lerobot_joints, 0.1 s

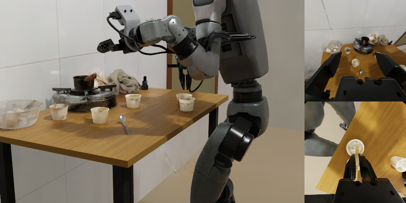R joints -53 -34 72 -36 -32 56 81, 139 -24 79, -13 20 -97, 83 56 0, 7. L joints -5 23 66 -38 -5 59 -81, 218 284 234, 90 -34 -28, -34 -94 6, 82. Camera -403 1191 334, 47 -85 -23, -88 -48 0
{"right_j1.pos": -52.9, "right_j2.pos": -33.7, "right_j3.pos": 72.3, "right_j4.pos": -35.6, "right_j5.pos": -31.5, "right_j6.pos": 56.1, "right_j7.pos": 81.0, "right_grip.pos": 8, "left_j1.pos": -5.5, "left_j2.pos": 23.5, "left_j3.pos": 65.6, "left_j4.pos": -38.2, "left_j5.pos": -5.1, "left_j6.pos": 59.2, "left_j7.pos": -81.1, "left_grip.pos": 100}

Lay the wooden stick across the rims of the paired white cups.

{"right_j1.pos": -54.4, "right_j2.pos": -30.8, "right_j3.pos": 75.2, "right_j4.pos": -36.6, "right_j5.pos": -31.7, "right_j6.pos": 62.6, "right_j7.pos": 80.6, "right_grip.pos": 0, "left_j1.pos": -5.5, "left_j2.pos": 23.5, "left_j3.pos": 65.6, "left_j4.pos": -38.2, "left_j5.pos": -5.1, "left_j6.pos": 59.2, "left_j7.pos": -81.1, "left_grip.pos": 100}
